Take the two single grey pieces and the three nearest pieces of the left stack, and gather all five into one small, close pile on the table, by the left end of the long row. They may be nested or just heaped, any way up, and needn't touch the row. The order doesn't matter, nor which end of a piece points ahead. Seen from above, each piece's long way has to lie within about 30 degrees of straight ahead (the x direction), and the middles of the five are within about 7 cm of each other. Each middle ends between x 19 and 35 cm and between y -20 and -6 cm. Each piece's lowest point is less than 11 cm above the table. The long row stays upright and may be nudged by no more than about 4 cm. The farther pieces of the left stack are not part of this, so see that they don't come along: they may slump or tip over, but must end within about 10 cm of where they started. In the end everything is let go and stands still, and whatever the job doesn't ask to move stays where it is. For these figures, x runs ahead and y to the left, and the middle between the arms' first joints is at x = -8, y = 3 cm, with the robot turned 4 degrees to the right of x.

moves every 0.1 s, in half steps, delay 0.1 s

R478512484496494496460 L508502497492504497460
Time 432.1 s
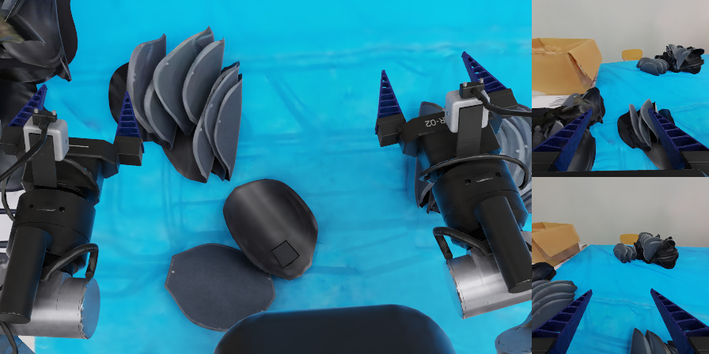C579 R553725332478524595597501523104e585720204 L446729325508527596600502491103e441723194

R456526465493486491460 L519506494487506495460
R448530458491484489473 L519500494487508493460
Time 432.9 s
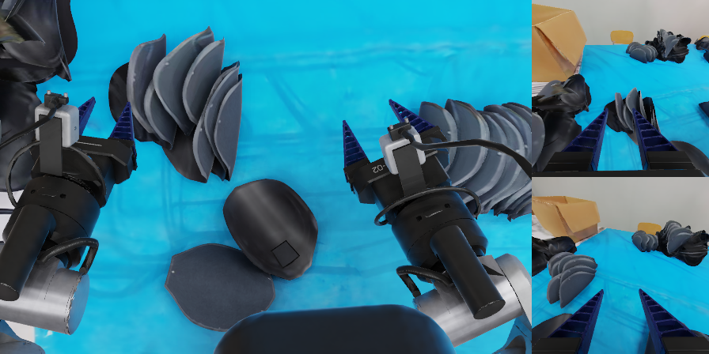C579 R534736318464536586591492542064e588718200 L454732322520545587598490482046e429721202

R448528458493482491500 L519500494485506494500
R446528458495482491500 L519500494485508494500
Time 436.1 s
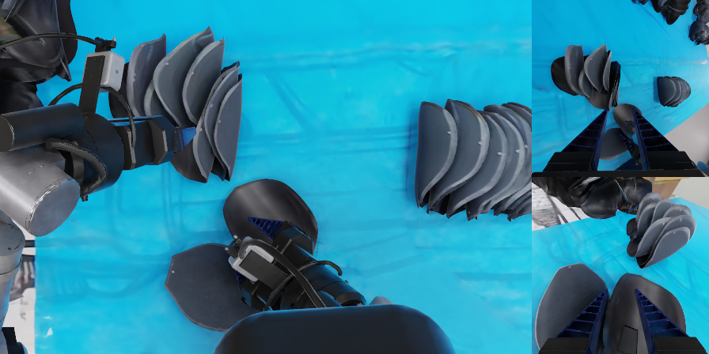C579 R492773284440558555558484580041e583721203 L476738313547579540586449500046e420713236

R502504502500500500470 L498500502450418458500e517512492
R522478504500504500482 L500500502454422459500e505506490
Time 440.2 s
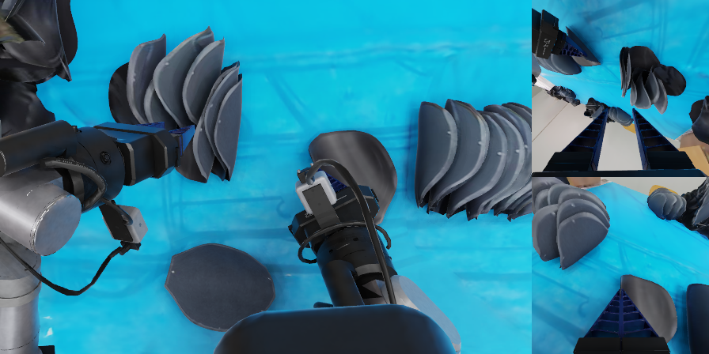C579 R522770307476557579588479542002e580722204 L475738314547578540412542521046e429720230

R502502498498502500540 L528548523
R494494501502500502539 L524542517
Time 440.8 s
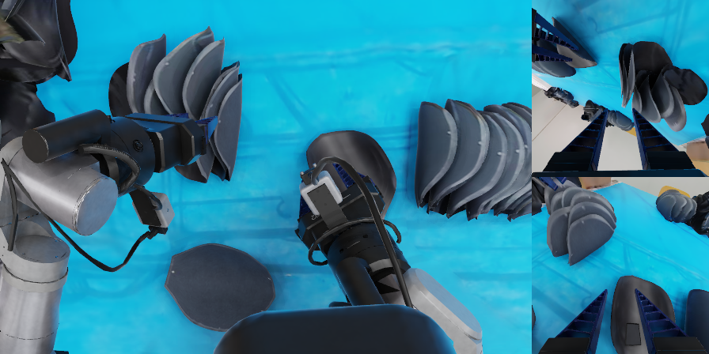C579 R522767306469559575584479551050e589720209 L482749320547578540412542521046e432720231

R488454497502470502500 L524540523
R494460479504468504500 L528544519
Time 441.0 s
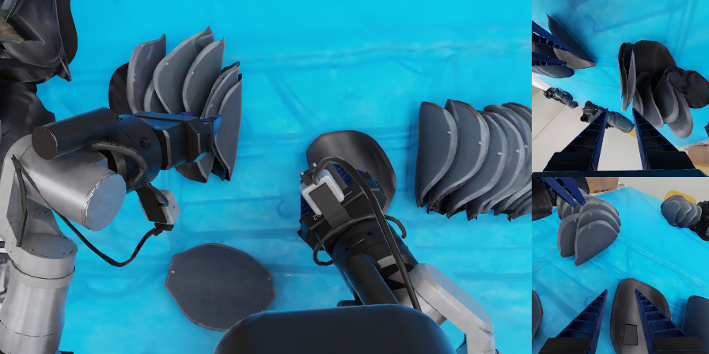C579 R521764305462559572579480558050e594718212 L484753322547578541412542521046e433721232

R496478463506474505500 L521536514e497496508
R497496453502478504500 L515526512e489494509
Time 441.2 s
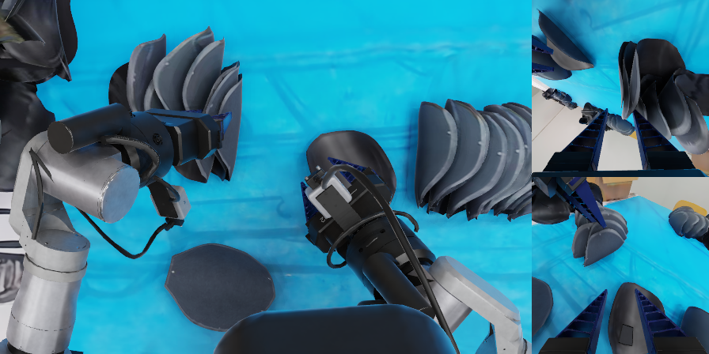C579 R520760303454557568573480566050e602714215 L487757324547578540412543521046e435721232

R495496471500488504500 L505516507
R498494480500490502500 L508512505
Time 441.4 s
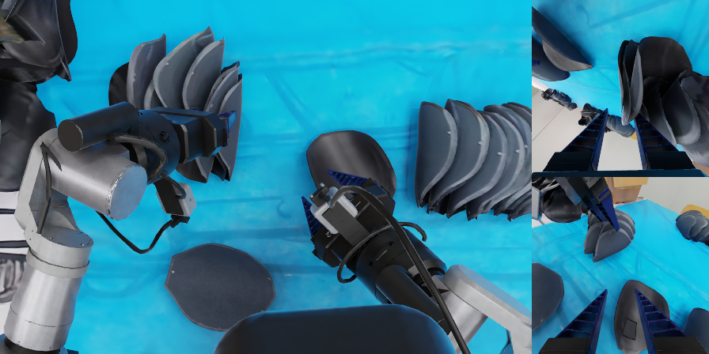C579 R520760299449556565569481570050e606710214 L488759325547578540412542521046e434720233

R495494475502488504500 L507512507
R499496476502488502500 L510512505
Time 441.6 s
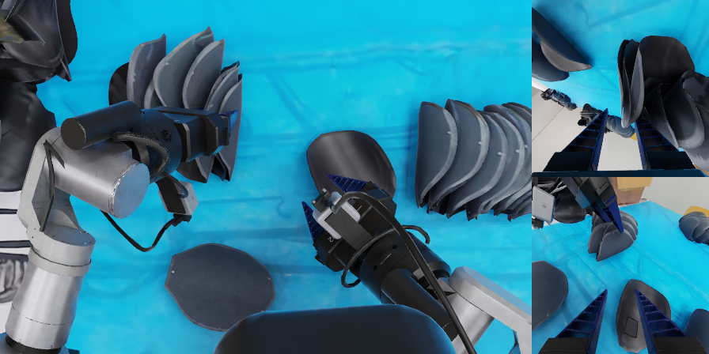C579 R520759297446555564566481572050e609709214 L488760325547578540412542521046e434720234

R498498478500490502500 L506510505e487494505
R496496483500492502500 L506510505e485494504
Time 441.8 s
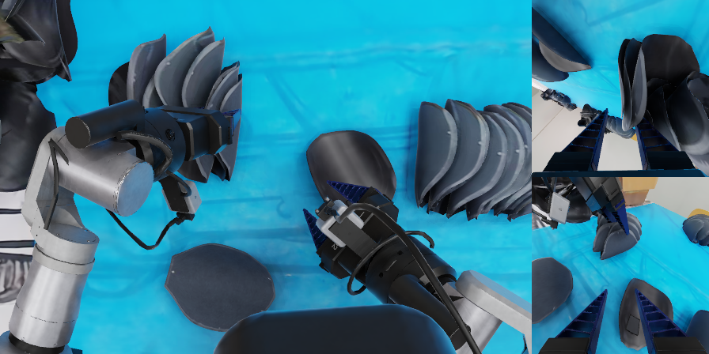C579 R520759295443555562564482575050e611706214 L489761326548578540412543521046e434720234

R496496483502492502500 L502510504
R496496481502492502500 L504510502
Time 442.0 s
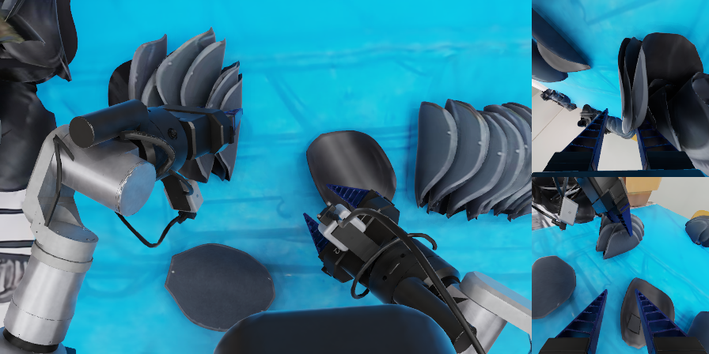C579 R520759294441554560562482577050e612705214 L490762327547578540412542521046e433719235

R498498482500492502500 L506510503
R497496488 L504506502
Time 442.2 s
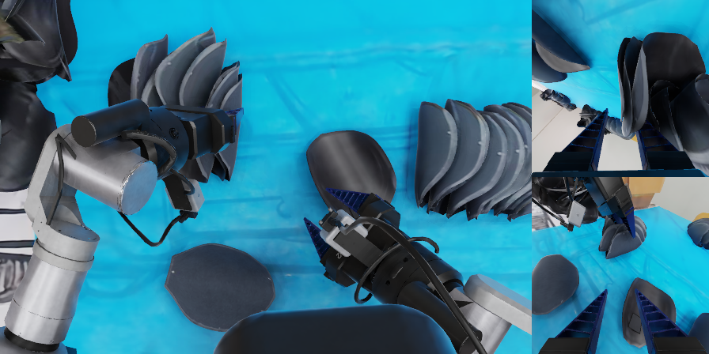C579 R520759292439554559560482578050e614704214 L490763327547578540412543521046e433719235

R496496496
R496496498 Le490496501
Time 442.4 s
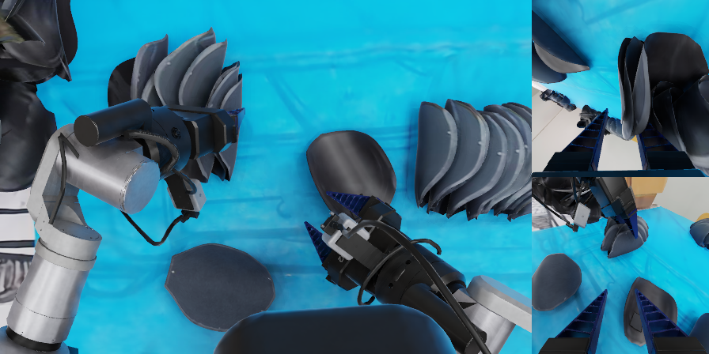C579 R520759291439554558559482579050e615703214 L491764327547578540412543521046e434719236

R496498498 Le490496501
R496498500
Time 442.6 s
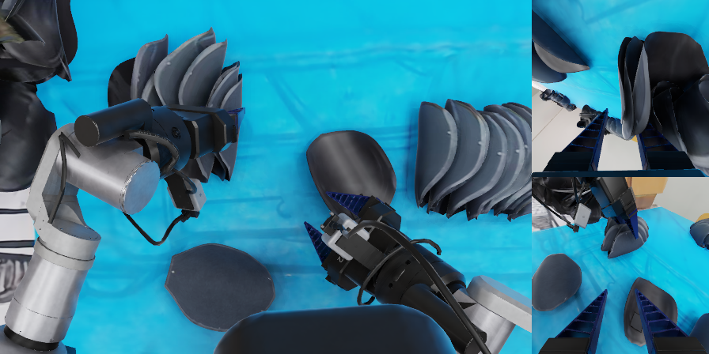C579 R520759291438553558559482579050e615703214 L491763327547578540412542521046e433719236

hold
hold
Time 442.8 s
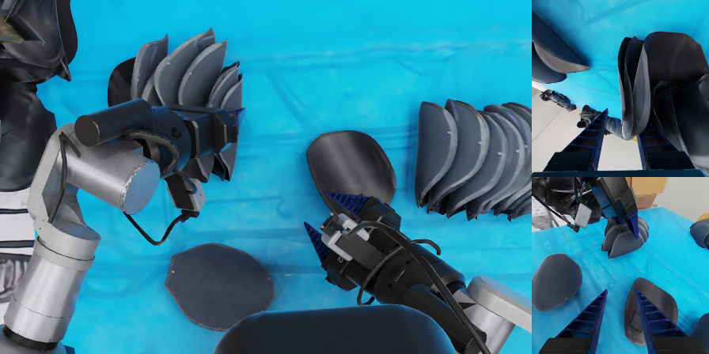C579 R520759291438553558559482579050e615703214 L491763327547578540412542521046e433719236

hold
R495494469504484504540 L494504501500498500460
R492490441507470509540 L492504501500498500460
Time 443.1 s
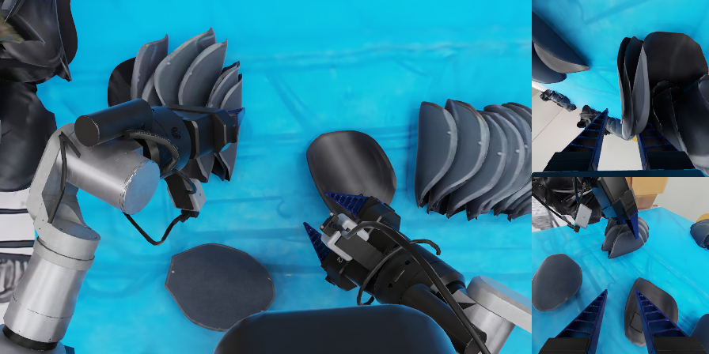C579 R519758290436552557557482580057e616701214 L490764327547578540412542521039e433719236

R500496426505466511540 L490506501500500500469
R502500424503466510521 L488504503500500500488
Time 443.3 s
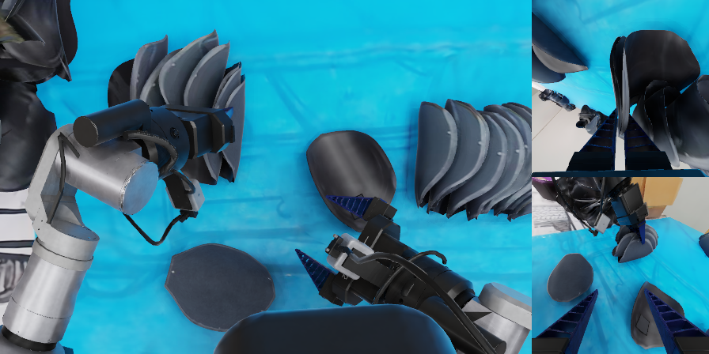C579 R518757283428548550548482586089e620696215 L490764327547578540412542521013e432719236

R506502426503466508509 L490492503500500486488
R504500428505466511500 L494480501497500472488
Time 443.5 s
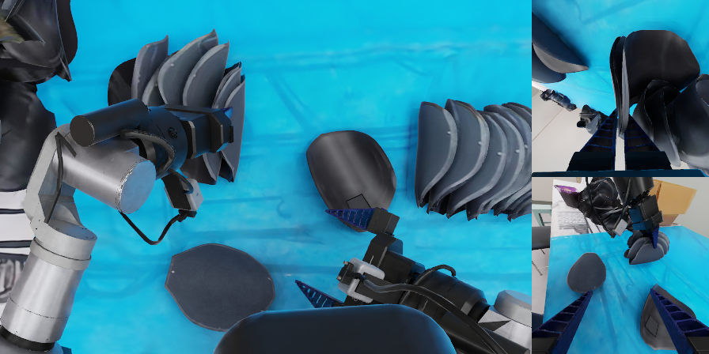C579 R518756275420544541537482591103e624690217 L489764327549577540413544522012e432719235

R505502458543462489500 L496476502496498465490
R505508487582458469500 L495476506498498466490
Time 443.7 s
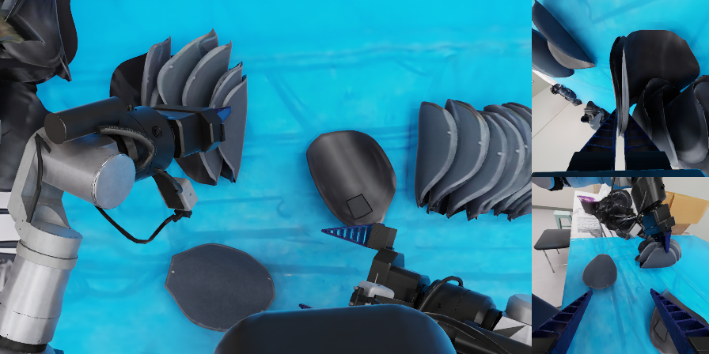C579 R518755269415540533525475594103e626686219 L490762327558572538419554521012e430719234

R502504500590458464500 L494480501498498466490
R504504502590458464500 L496482498496496465490
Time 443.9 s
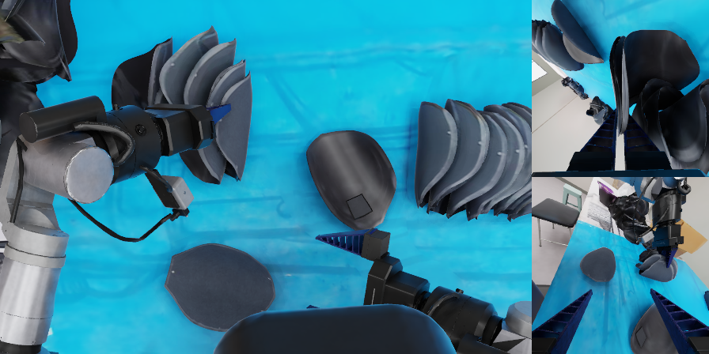C579 R518756268414540532505444583103e625687217 L490759327567564538426564521012e430719233

R504502502592458466500 L499484488493496469490
R504504500592458466500 L502486480493498471490
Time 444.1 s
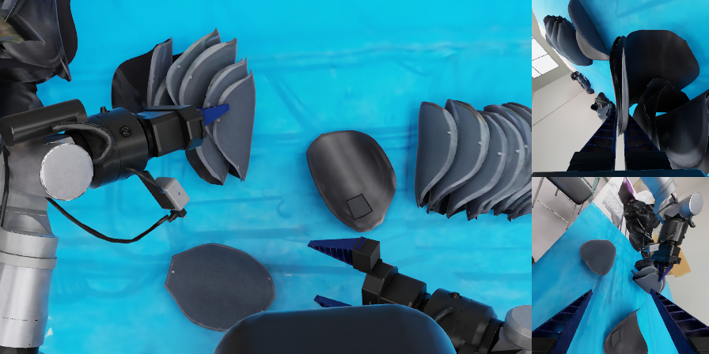C579 R518756268414540532484420557103e625688214 L490757326574556537434573519012e430719232

R481518488558468482500 L503492472490500485490
R458532475525478497500 L501498470486498497490
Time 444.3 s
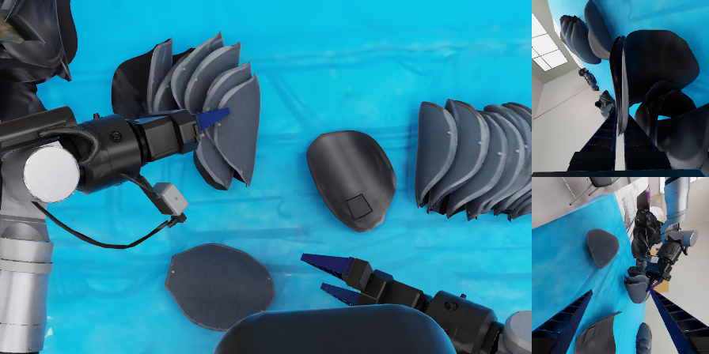C579 R517756267414539532469409528103e623691211 L490756324578551536441579516012e430720230

R458530475510484501500 L505492476492500501490
R458532475510484503500 L507494473492502501490
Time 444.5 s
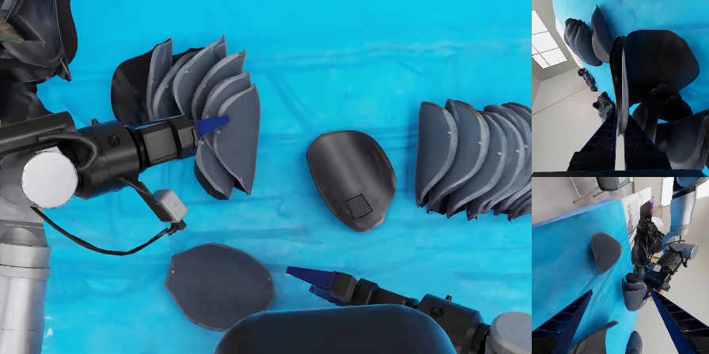C579 R513759265412538528467408519103e620695210 L490756321578552534441580512012e429720229

R451534473514480503500 L507494469488502501490
R458532475512484503500 L505496474490500501490
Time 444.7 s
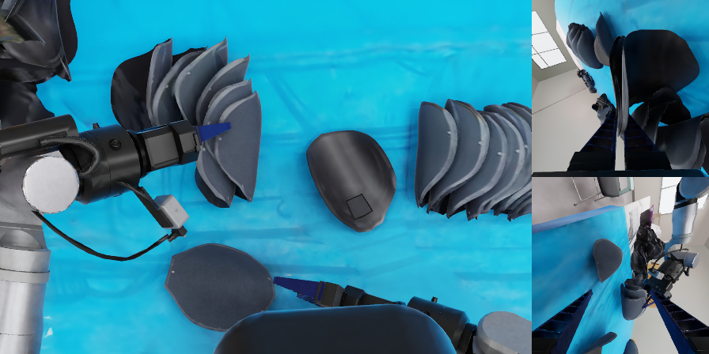C579 R508762262409535524467406512103e617699211 L491756318578554532441580509012e428720228

R483518490506494501500 L505496472
R498508498 L508496463
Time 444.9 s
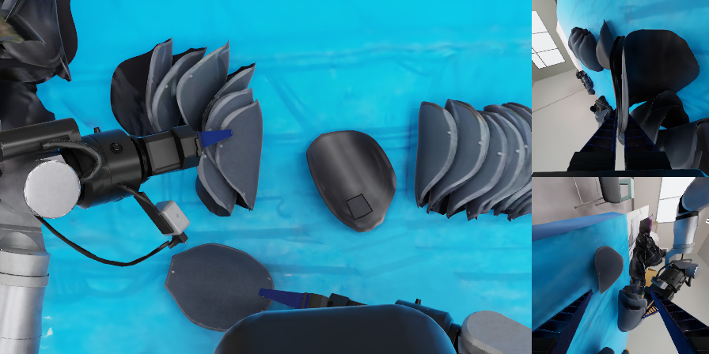C579 R504764260408533521468406507103e614703211 L491756316578555530441580506012e428720226

L509496457
L508496459
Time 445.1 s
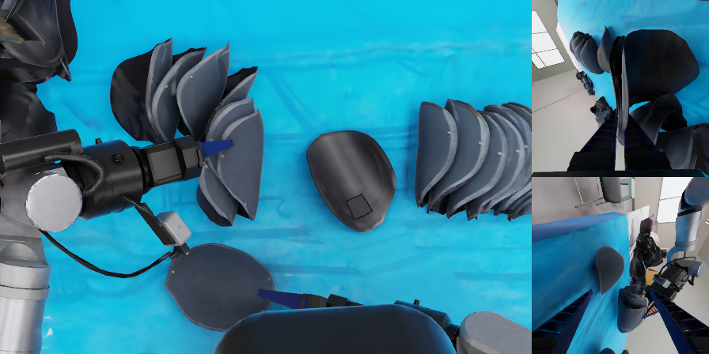C579 R504765260408534521467406507103e614703211 L492756311578555530441580506012e428721223

L507496475
L509486487
